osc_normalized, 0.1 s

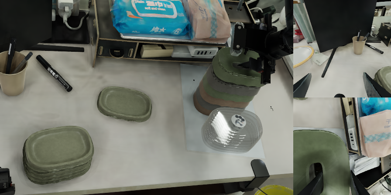R 478 -289 178, 47 22 -85, 88 -19 44, 41. L 244 329 142, 98 13 -13, 12 -99 -4, 88. Camera -105 192 772, 59 -27 -76, -17 -96 21

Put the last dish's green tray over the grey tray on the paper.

[0.007, -0.002, -0.008, 0.000, 0.000, 0.000, 0.41, 0.000, 0.000, 0.000, 0.000, 0.000, 0.000, -1.00]
